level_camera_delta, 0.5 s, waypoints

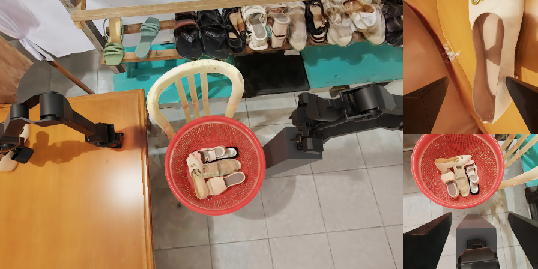R 296 719 222, -41 91 2, 4 0 100, 71. L -793 838 182, -72 69 3, 64 69 -32, 74. Camera 921, -1 96 27, 100 1 0

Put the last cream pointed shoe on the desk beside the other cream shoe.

R498501501500500498501 L543502405527449492502
